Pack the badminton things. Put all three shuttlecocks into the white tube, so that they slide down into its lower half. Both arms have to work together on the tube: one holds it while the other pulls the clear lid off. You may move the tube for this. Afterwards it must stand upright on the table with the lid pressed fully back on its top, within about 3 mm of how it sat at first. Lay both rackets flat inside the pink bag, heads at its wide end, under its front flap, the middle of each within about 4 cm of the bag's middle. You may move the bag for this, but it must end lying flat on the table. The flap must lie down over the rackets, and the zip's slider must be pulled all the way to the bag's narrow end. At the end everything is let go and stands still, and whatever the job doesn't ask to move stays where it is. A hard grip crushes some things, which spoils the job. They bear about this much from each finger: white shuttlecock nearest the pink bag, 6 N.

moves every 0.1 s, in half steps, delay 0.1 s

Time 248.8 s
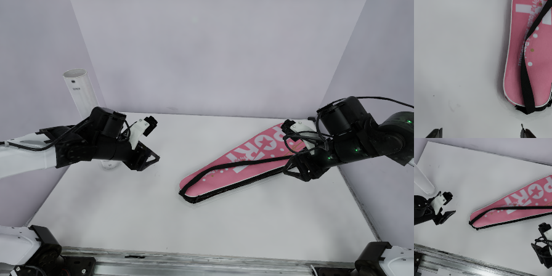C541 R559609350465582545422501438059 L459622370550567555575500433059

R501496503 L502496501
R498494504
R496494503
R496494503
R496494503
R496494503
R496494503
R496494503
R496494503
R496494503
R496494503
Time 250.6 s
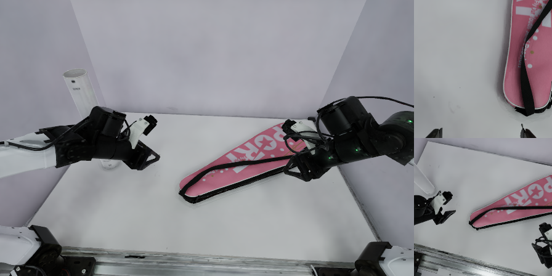C541 R559608350466583545421501439059 L459621370550566556575499434059

hold
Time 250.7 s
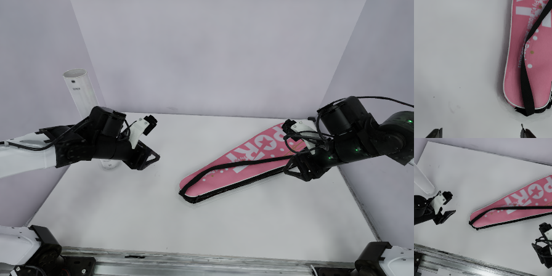C541 R559608350466583545421501439059 L459621370550566556575499434059

done
